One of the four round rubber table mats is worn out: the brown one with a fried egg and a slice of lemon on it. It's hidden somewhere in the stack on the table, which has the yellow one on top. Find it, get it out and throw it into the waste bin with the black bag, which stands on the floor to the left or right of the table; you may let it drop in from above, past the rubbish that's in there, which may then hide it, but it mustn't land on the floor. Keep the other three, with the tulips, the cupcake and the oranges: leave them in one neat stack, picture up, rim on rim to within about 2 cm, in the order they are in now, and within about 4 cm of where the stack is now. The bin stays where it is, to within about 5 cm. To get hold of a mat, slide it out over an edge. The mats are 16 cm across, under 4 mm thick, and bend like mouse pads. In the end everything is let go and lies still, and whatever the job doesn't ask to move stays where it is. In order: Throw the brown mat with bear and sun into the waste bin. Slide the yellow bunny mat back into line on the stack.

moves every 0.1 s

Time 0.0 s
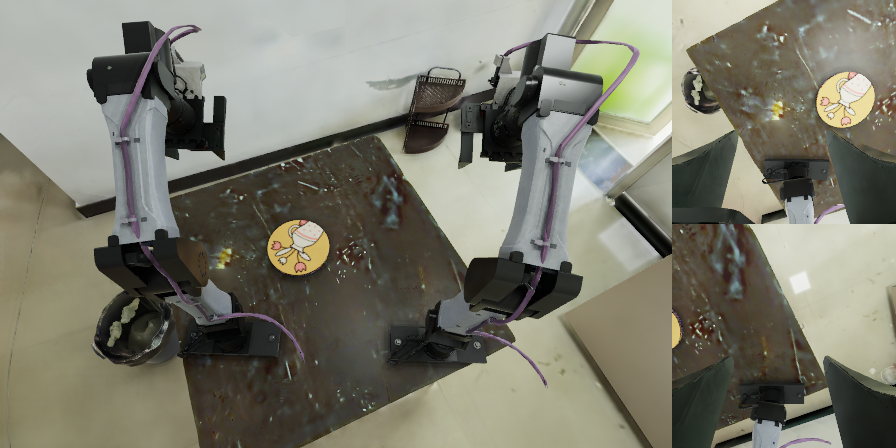C559 R572632365502587550600501495087 L434635372500587549600500500087

R494509504498498504460 L511510495499504500460
R487518508496496508460 L521520491498508501460
R481526511494494512460 L530524486499512501460
R484520510495495511473 L522511488502508501460
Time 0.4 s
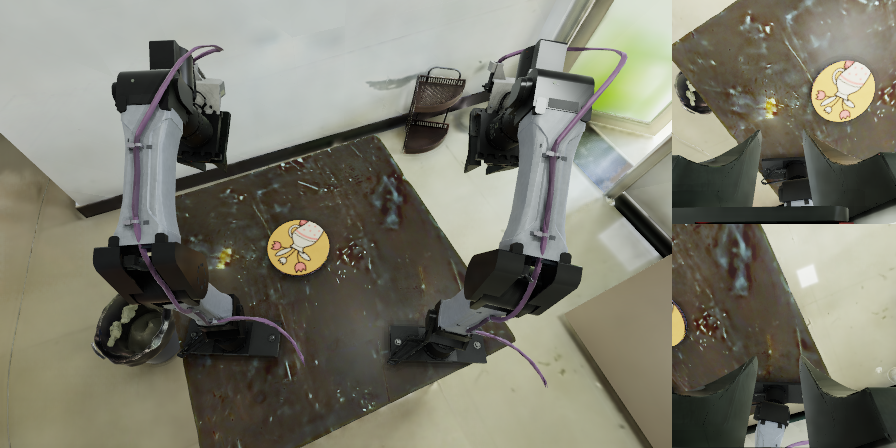C559 R570637366496589545600506497033 L440643370504590544600499492031

R481519510495495512481 L521510488502508501460
R478520511496494513495 L524514489502509502480
R474525513495493515500 L530522485500512502500
R478519510496494512500 L520513489501508501500
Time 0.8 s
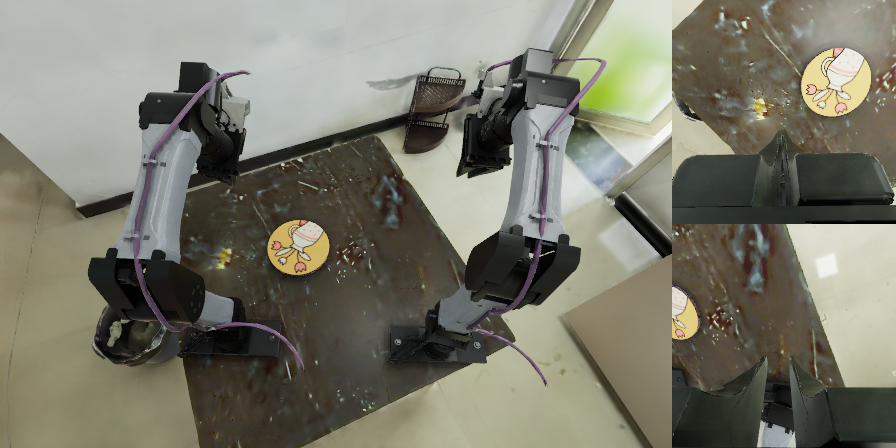C559 R567643369486590541599515500021 L448649367507590543598500482000

R477519510496494513500 L520512489501508501500
R476520511496494514500 L523515489502509501500
R473525512494493516500 L530522485500511501500
R477519509495494513500 L520513489501507501500
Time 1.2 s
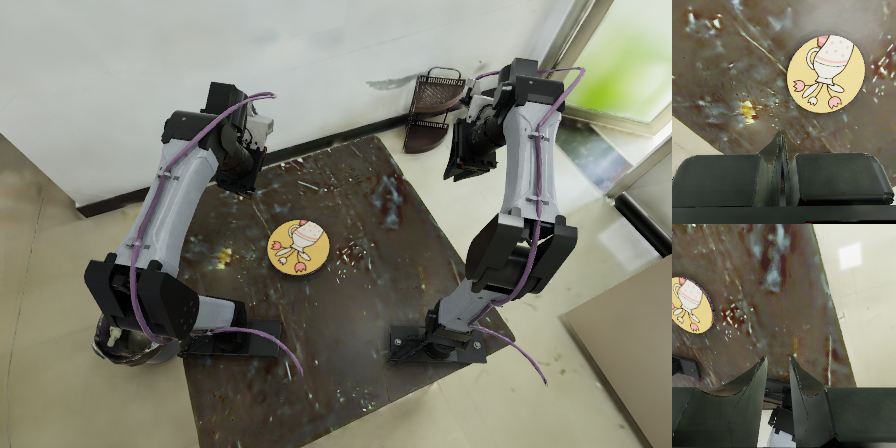C559 R562651372473590533596528503021 L457658363512591539595501470000

R476518509496494513500 L519513490501507501500
R475519510496493514500 L523516490502509501500
R472524511494492516500 L529522486500511501500
R477519508495494512500 L519514489500507501500
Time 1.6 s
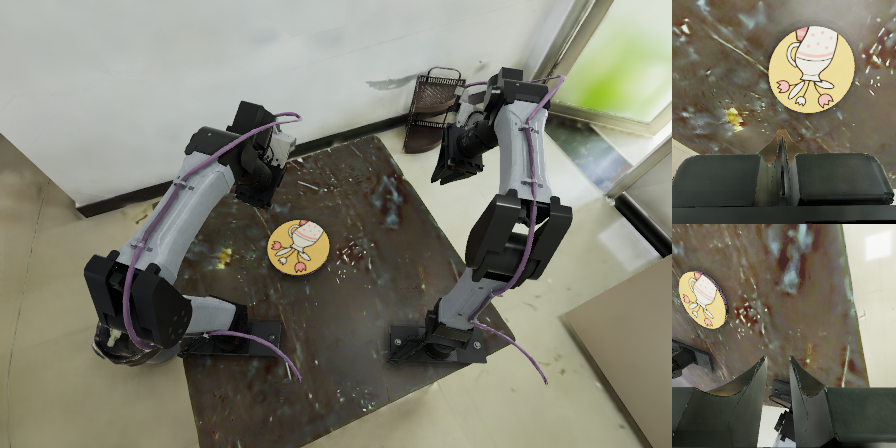C559 R557658375461589526592539505021 L465665360515592536592501460000

R477518508496493513500 L519514490501507501500
R475518509496493514500 L523516491502508501500
R472524511495492516500 L528522486500511501500
R477519507496493513500 L518514490500507500500
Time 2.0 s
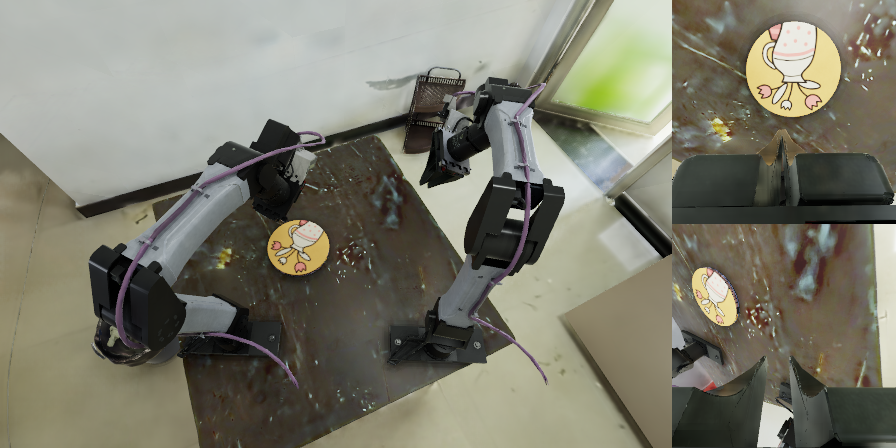C559 R552665378451585519587549507021 L473672356517593533587502450000

R477517507496493513500 L519515491500507500500
R476517509496493514500 L524519491500509500500
R472523511495492516500 L530525486499512501500
R478516509497494513500 L520519489499508502500
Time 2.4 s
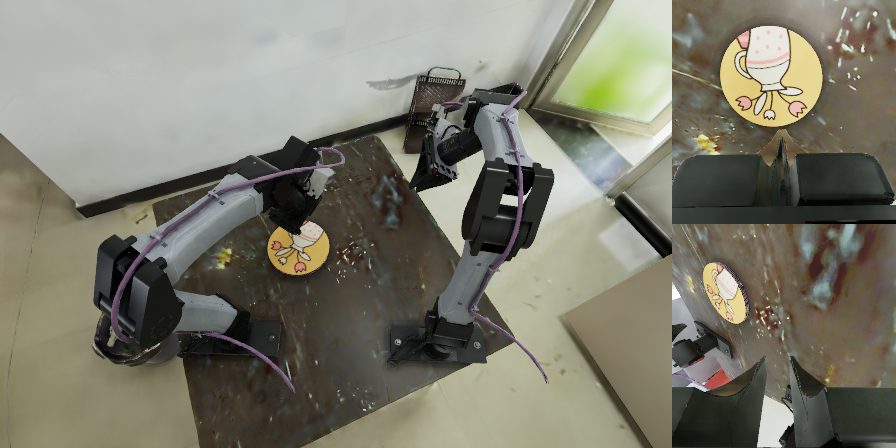C559 R548671380442581512582557507021 L480678353521593531582501442000

R477515509498494513500 L519519490498507502500
R476515510498493514500 L523521491499508501500
R472522511496492516500 L529527487498511502500
R478515509497494513500 L519520489498508502500
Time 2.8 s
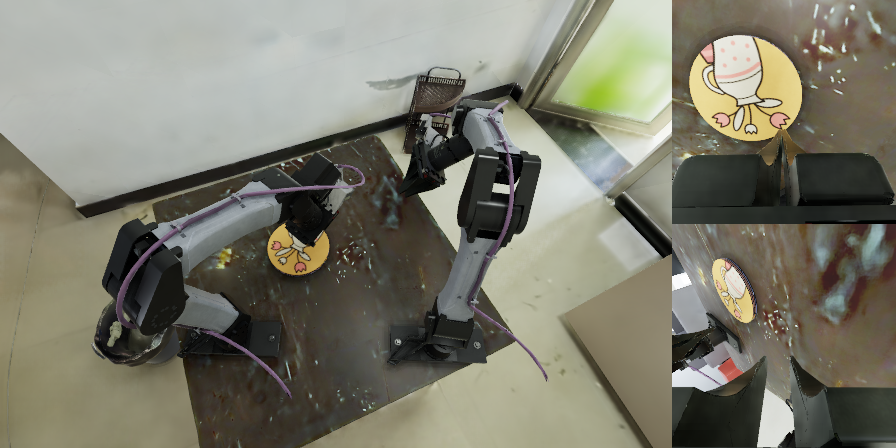C559 R542680382432574501574568506021 L489686349522594526574501433000

R478511512499494513500 L519520490498508502500
R477510516500494515500 L524521490499509501500
R474516517498493517500 L529528486498511501500
R479511511499494513500 L518520488498508502500
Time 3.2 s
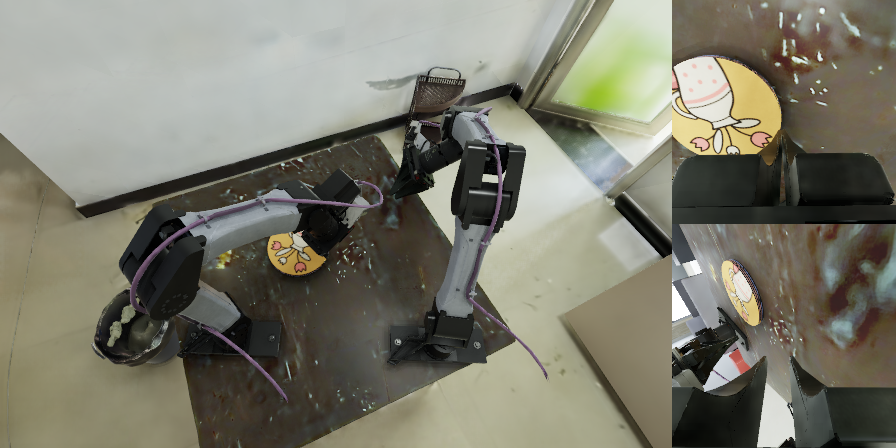C559 R538687386425566494565576505021 L496693346523595522567501426000

R478510511499495514500 L519520488498508502500
R478508513500495514500 L524520489499509500500
R476513514499494515500 L525524487498510501500
R478513511499495514500 L518521487497509502500
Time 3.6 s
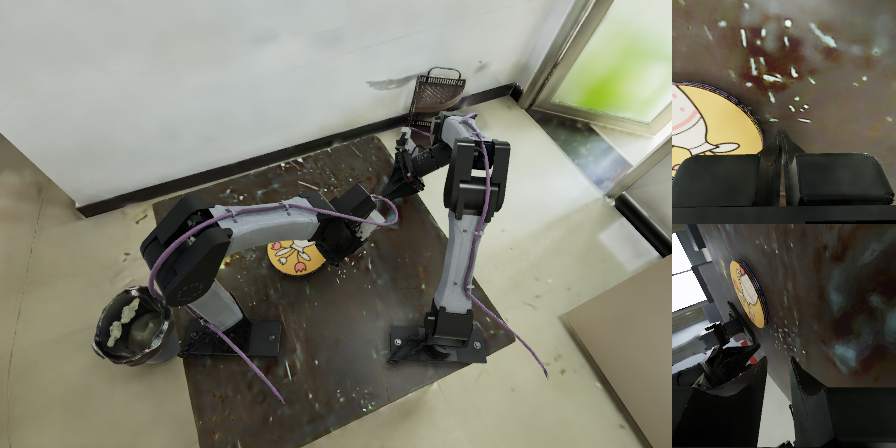C559 R534691388419558488558581504021 L503699344524595520561501421000

R484505509502497510500 L511519492498506501500
R489497507503498507500 L507517495499503500500
R491493506504499505500 L503515496
R492495505503499505500 L501514496
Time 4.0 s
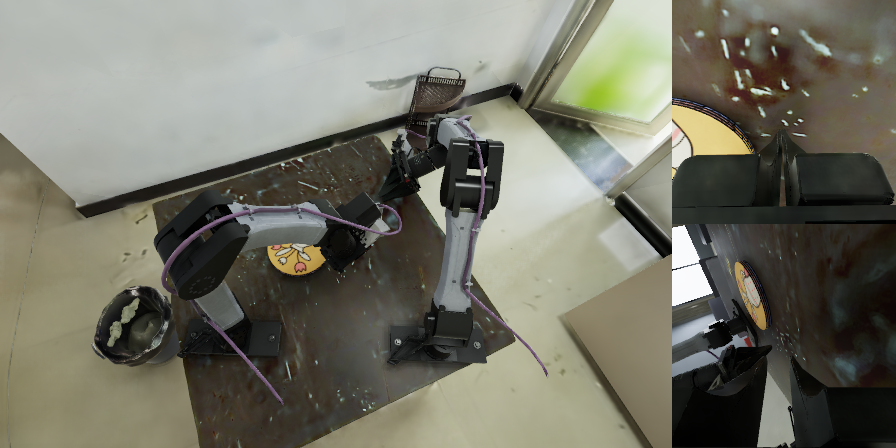C559 R532693389417553486553585504021 L505706343524595518559501419000

R492497504502499504500 L502512496
R492497504502499504500 L502511496
R493498503501499503500 L502510496
R496499501 L502510496
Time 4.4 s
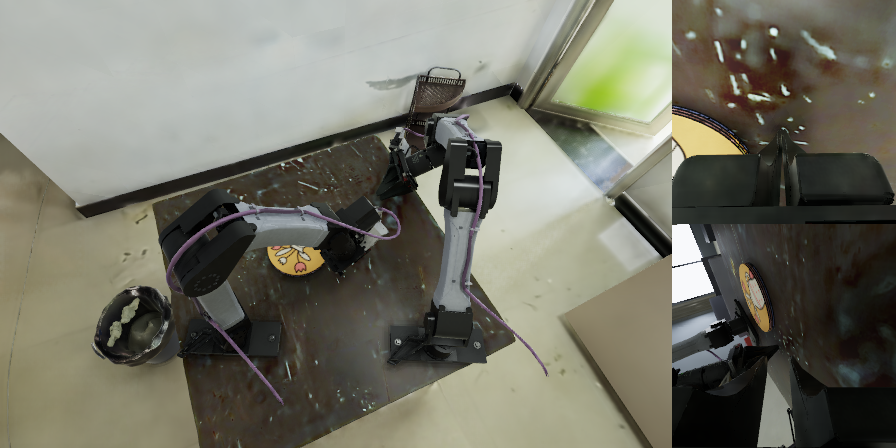C559 R530693390415551486551586506021 L505709343524595518559501419000

L502507496
L502508496
L502510496
L501510496
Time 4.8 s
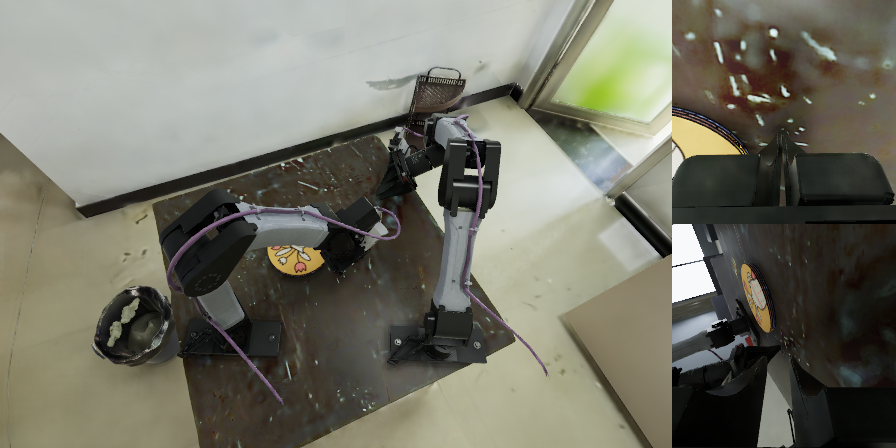C559 R530693390415550486550586507021 L505709343524595518559501419000

L501510496
L500510495
L500510495
L500510495
L500510495
L500510495
L500510495
L500510495
L500510495
L500510495
L500510495
L500510495
L497497499499496500500
L494484502499491500500
L491485506499491500500
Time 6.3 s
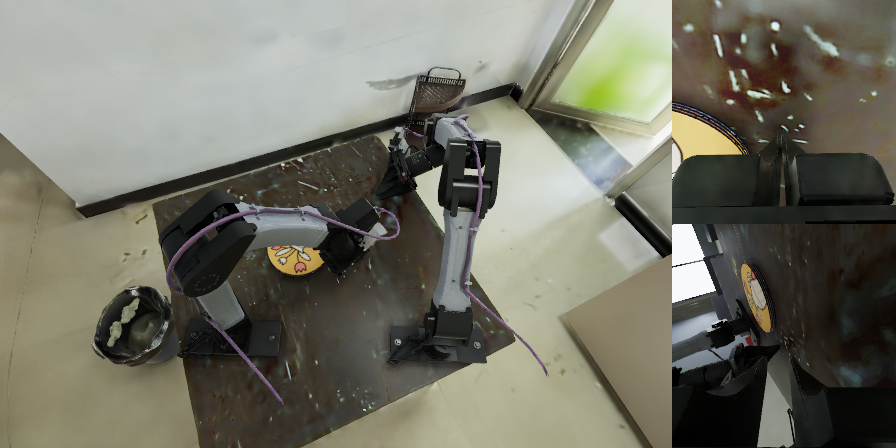C559 R530693390415550486550586506021 L504709342523596518560500420000

L495486510501494498500
L500487516503497495500
L501488514503499496500
L500489513503500496500
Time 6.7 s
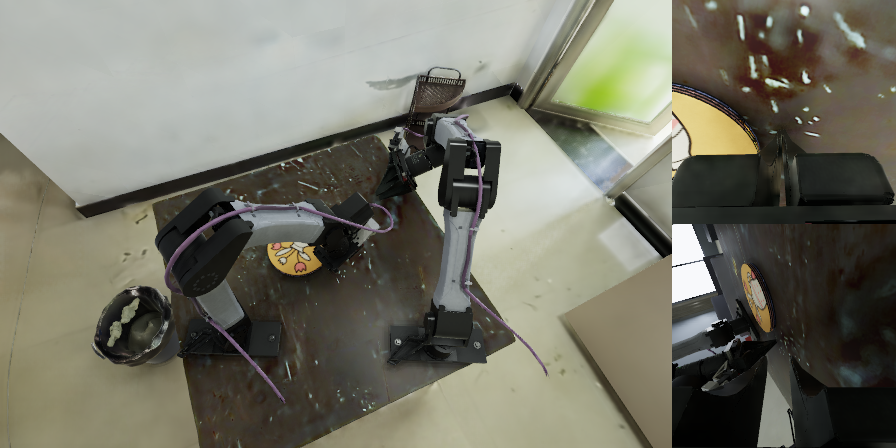C559 R530693390415550486550586506021 L500709344519597517566500425000

L500490512503501496500
L501490511503502496500
L503491508503502496500
L504493506503502496500
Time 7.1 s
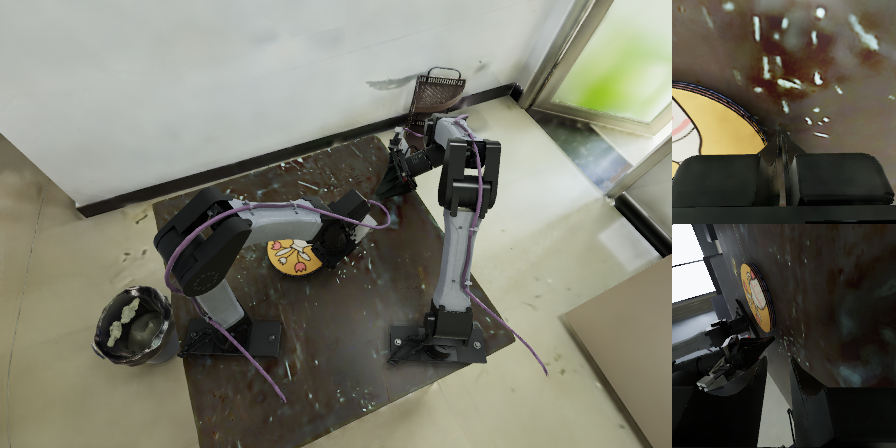C559 R530693390415551486550586507021 L499708346519596518566501425000

L505493505503502496500
L503494504502502497500
L502494503502502498500
L502494503502502498500
L502494503502502497500
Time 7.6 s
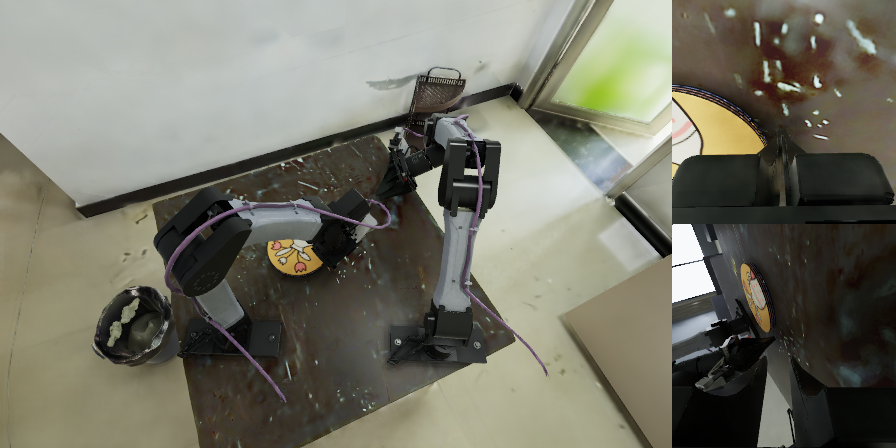C559 R530693390415551486550586507021 L500708346520596519566501425000

L502494503502502498500
L502495503
L501496502
L501497501
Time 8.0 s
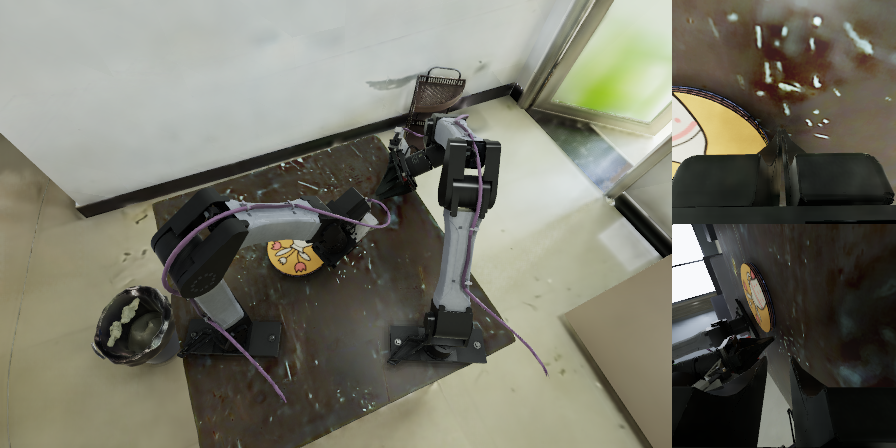C559 R530693390415551486550586507021 L500707347521596520565501424000

L501498501
hold
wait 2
L494500508499496499500
L487500516499492499500
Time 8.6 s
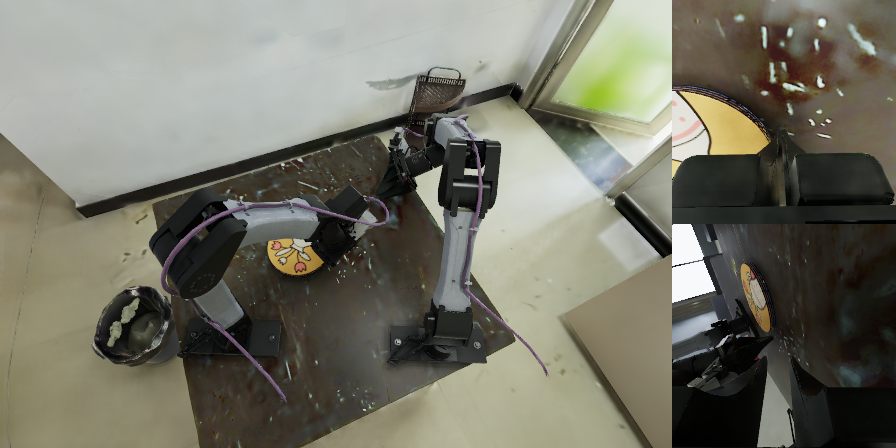C559 R530693390415551486550586507021 L499707347522596520565501424000

L482500521500489500500
L481500521500489500500
L487500514501492500500
L493500508501496501500
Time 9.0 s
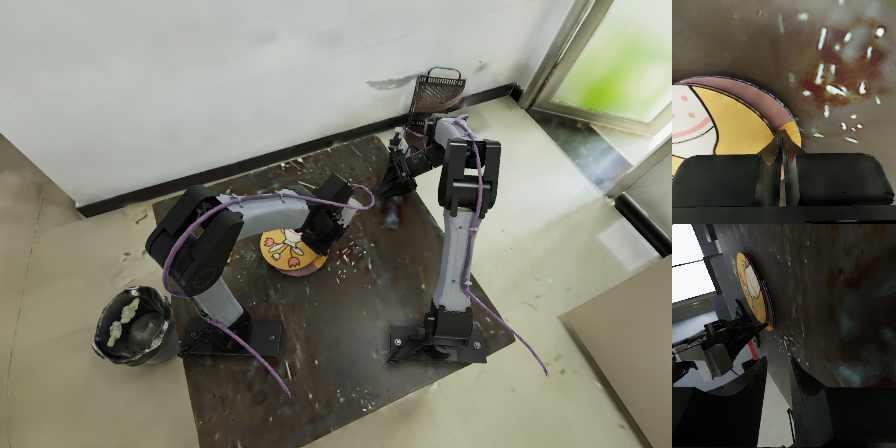C559 R530693390415551486550586507021 L493707354521595521574499433000

L501488500
L504476497
L504469501
L505467509503499498500
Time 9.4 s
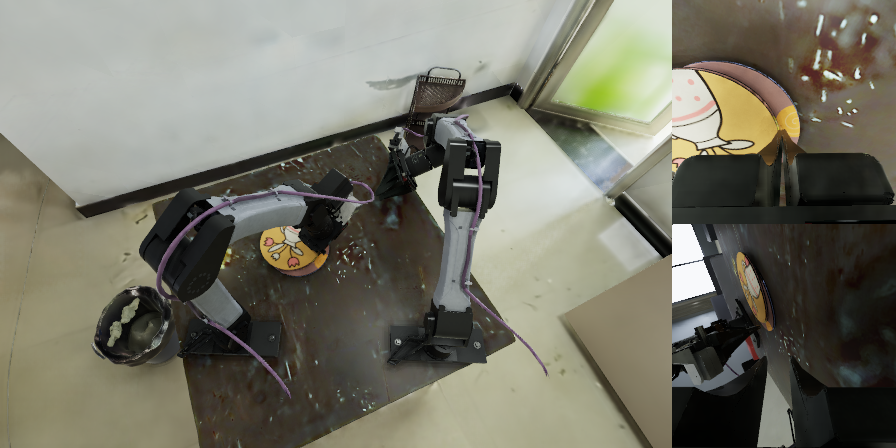C559 R530693390415551486550586507021 L492701352519596520574499433000

L491478514503493498500
L476489518502487499500
L471495517502486501500
L466500514500485502500
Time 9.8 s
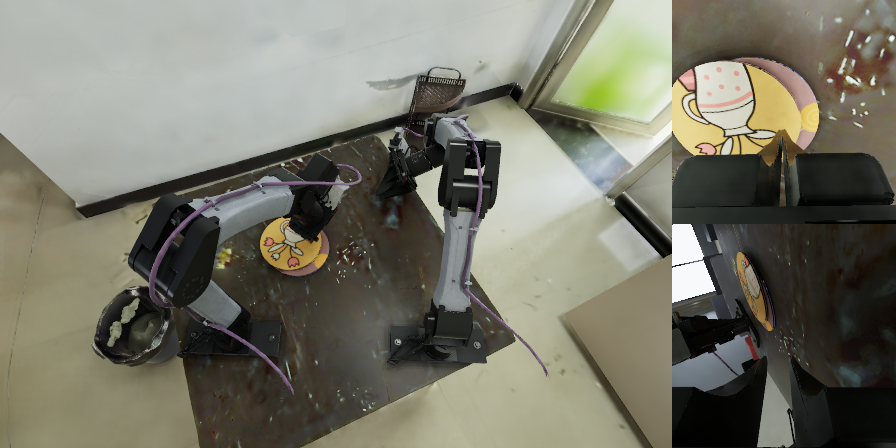C559 R530693390415551486550586507021 L487697358519595525581499441000

L462504512499484502500
L463505510498485502500
L463505510498485502500
L462505511499484502500
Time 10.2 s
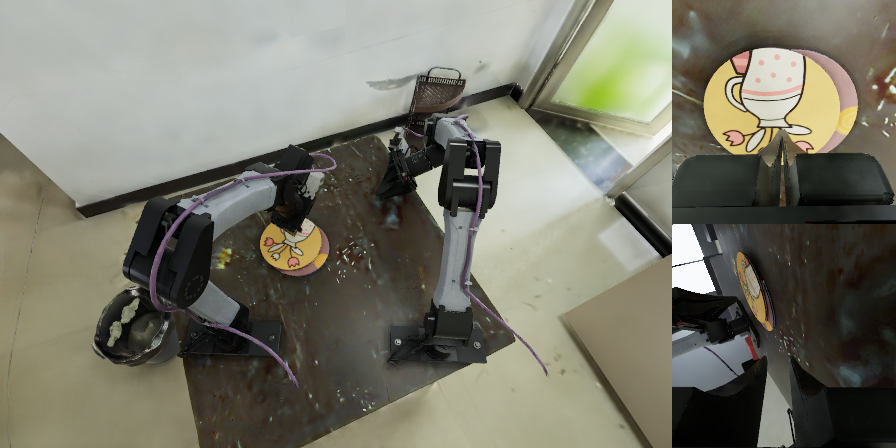C559 R530693390415551486550586507021 L476697363515595528590499456000

L465505509499486502500
L465505510499486502500
L463504513499485502500
L466505512499486502500
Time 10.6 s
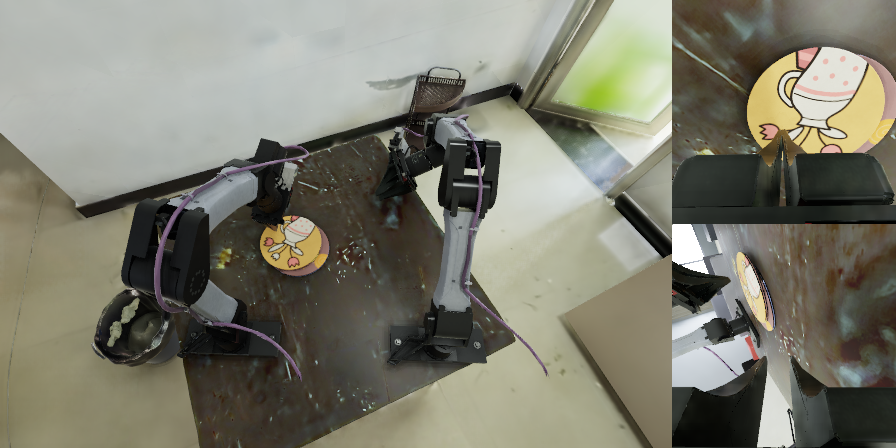C559 R530693390415551486550586507021 L462697368509595530597499475000

L468505513499487502500
L470505514499488502500
L472506514499488502500
L478504514499491501500
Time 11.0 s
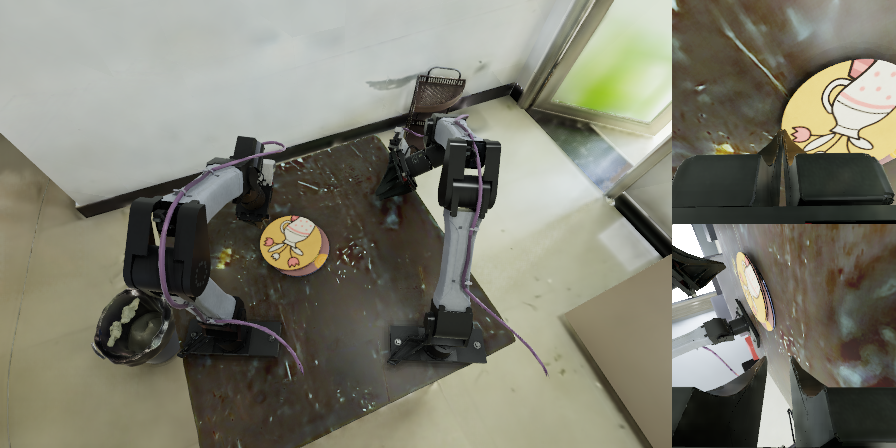C559 R530693390415551486550586506021 L452699370504595530599499489000

L487507512500495501500
L494510510
L498512506
L499514501
